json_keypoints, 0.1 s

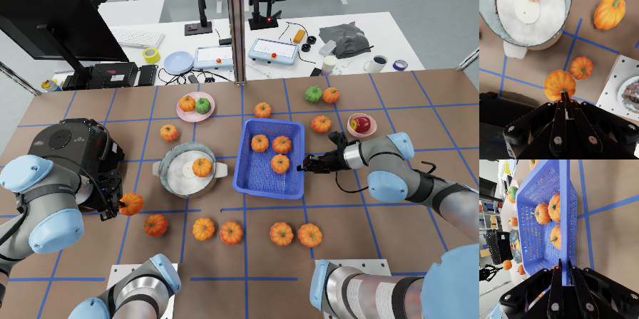R 441 -229 104, 11 66 -74, -13 -73 -67, 14. L 308 419 161, 0 0 -100, -95 -31 0, 4. Camera 158 -17 806, 43 3 -90, -2 -100 -5
{"right": {"points": [428.1, -307.8, 193.5, 443.5, -216.3, 115.5, 439.2, -241.2, 92.9]}, "left": {"points": [308.8, 419.9, 281.2, 297.0, 415.5, 161.3, 319.9, 423.1, 161.2]}}

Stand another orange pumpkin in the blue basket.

{"right": {"points": [428.1, -307.7, 193.6, 442.6, -221.4, 110.8, 440.1, -236.1, 97.5]}, "left": {"points": [324.3, 377.7, 324.9, 314.1, 374.0, 205.0, 333.5, 380.4, 204.9]}}
